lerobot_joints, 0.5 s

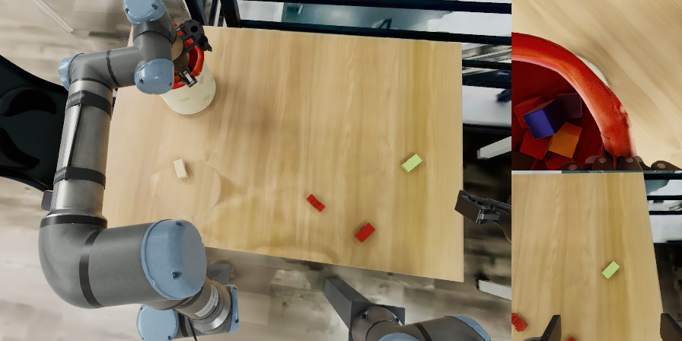R joints -71 -54 -111 -78 82 17, 377 -355 415, 47 1 -88, 1 -100 -1, 87. L joints -76 -113 -79 -78 90 59, 662 339 205, 0 0 -100, -71 -71 0, 5. Camera 266 29 1027, 18 9 -98, 13 -99 -7
{"right_j1.pos": -71.0, "right_j2.pos": -54.1, "right_j3.pos": -111.1, "right_j4.pos": -77.9, "right_j5.pos": 82.0, "right_j6.pos": 16.6, "right_grip.pos": 100, "left_j1.pos": -75.5, "left_j2.pos": -112.8, "left_j3.pos": -78.8, "left_j4.pos": -78.3, "left_j5.pos": 90.1, "left_j6.pos": 59.2, "left_grip.pos": 6}

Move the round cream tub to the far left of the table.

{"right_j1.pos": -71.0, "right_j2.pos": -54.1, "right_j3.pos": -111.1, "right_j4.pos": -77.9, "right_j5.pos": 82.0, "right_j6.pos": 16.6, "right_grip.pos": 100, "left_j1.pos": -74.5, "left_j2.pos": -114.6, "left_j3.pos": -76.7, "left_j4.pos": -78.6, "left_j5.pos": 90.1, "left_j6.pos": 60.3, "left_grip.pos": 1}
